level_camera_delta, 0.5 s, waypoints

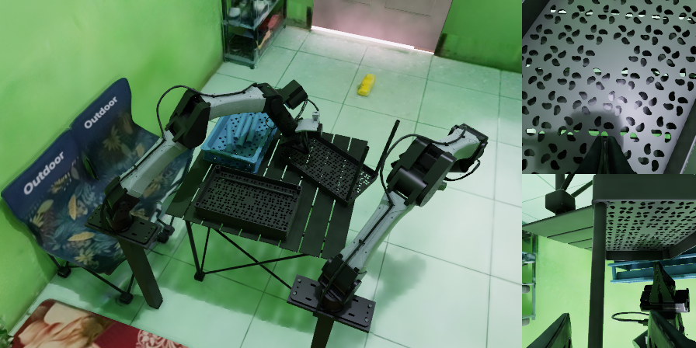R 408 908 846, -61 57 55, -69 -4 -73, 44. L 142 966 949, 56 82 -15, -25 -1 -97, 3. Camera 1034, 0 75 66, 100 0 0

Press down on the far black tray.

R501487501503501499501 L413449407517501554525
